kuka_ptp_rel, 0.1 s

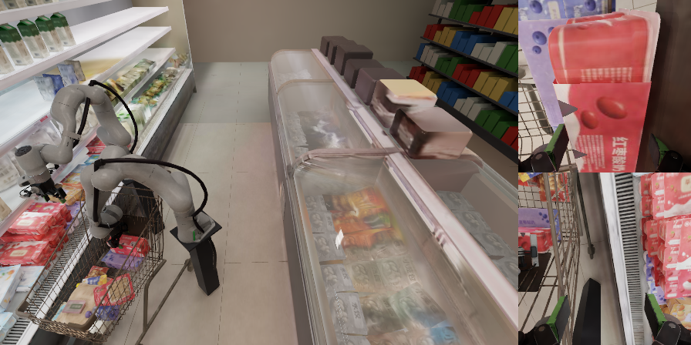R joints 18 -1 11 -129 -3 129 -6, 460 -155 422, 4 -3 -100, 61 -79 5, 86. L joints -25 37 -17 -135 21 157 -3, 281 84 110, -18 10 -98, -83 -55 9, 88. Camera 408 1348 1426, -57 -54 -62, -69 72 0

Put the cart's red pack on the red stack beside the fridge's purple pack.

R: PTP_REL {A1 -0.10, A2 -0.23, A3 -0.16, A4 -0.08, A5 0.24, A6 -0.01, A7 -0.48}
R: GRIP(87.4)
L: PTP_REL {A1 0.62, A2 0.21, A3 -0.41, A4 0.15, A5 -0.06, A6 -0.13, A7 0.49}
L: GRIP(87.3)
